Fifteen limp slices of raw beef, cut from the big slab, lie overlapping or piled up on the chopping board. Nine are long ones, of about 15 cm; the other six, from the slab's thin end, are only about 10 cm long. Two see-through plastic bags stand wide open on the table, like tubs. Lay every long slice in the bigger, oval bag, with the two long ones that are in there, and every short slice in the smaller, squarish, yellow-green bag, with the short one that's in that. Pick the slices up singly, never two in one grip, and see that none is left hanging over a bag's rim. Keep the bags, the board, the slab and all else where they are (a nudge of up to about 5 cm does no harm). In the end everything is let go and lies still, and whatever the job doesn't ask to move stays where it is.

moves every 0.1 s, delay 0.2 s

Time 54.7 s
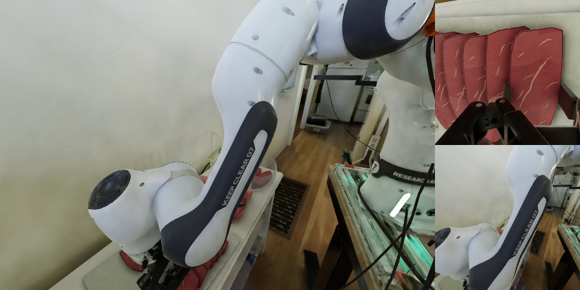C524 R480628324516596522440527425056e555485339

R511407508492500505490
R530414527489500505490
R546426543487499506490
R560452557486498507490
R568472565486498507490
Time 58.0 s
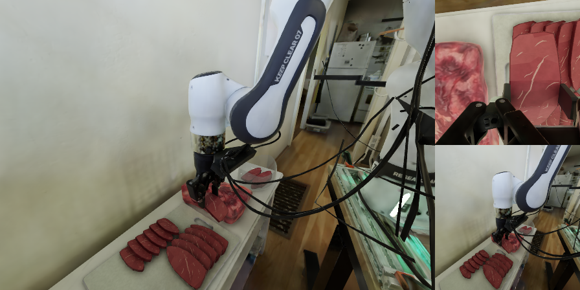C524 R500594355500600500435500424056e581445361

R555495576501539504490
R559491577501545504490
R560489575501548505490
R559489573500551505490
R558489571500552505490
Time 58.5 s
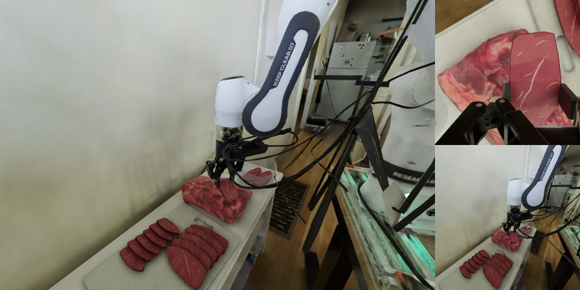C524 R514597382496600500410497457056e586443368

R557490571500552505490
R556491572500552505490
R555491571500550505490
R554492571500548505490
R548499567500541505490
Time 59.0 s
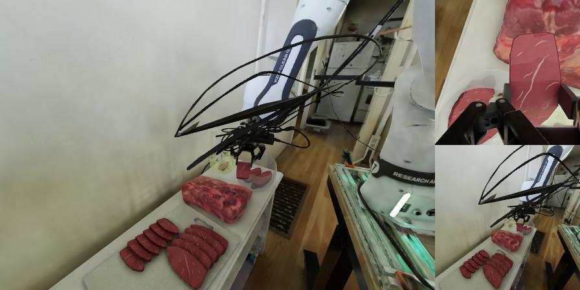C524 R537596416492600505404490527056e594440375

R542506562500536504490
R527529547500526503490
R512552534499517502490
R497569520499508501490
R489578513499503500490
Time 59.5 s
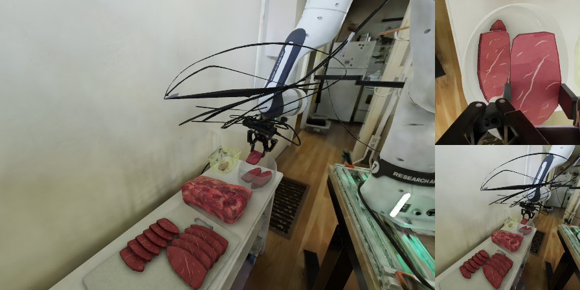C524 R554598438490599510424486564056e597442384

R487569509
R486557508
R487540508
R489528507
R491516506
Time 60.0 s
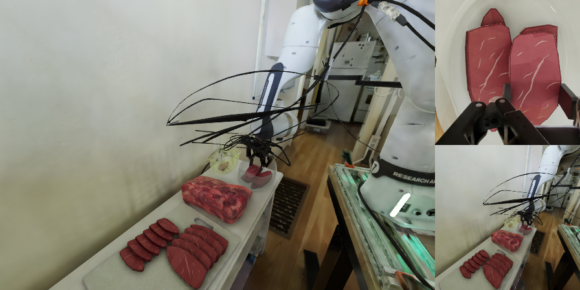C524 R553622442491599509428487568056e588458401

R493508504
R494504502
R495502501
R496501501
R496501501
